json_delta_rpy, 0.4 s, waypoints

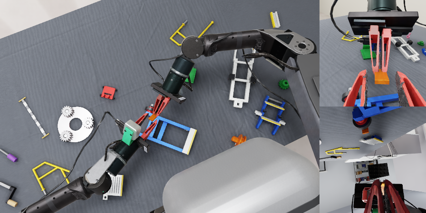R 367 4 168, -48 71 -51, -87 -47 15, 5. L 350 39 179, 43 -87 -23, -87 -47 16, 29. Camera 217 68 923, 21 -10 -97, -44 -90 0

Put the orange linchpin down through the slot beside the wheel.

{"right": {"position": {"x": -0.1, "y": 0.0, "z": -0.1}, "grip": 0.00}, "left": {"position": {"x": 3.7, "y": -5.5, "z": -1.9}, "rotation": {"roll": 0.1, "pitch": 0.0, "yaw": 0.1}, "grip": 0.31}}
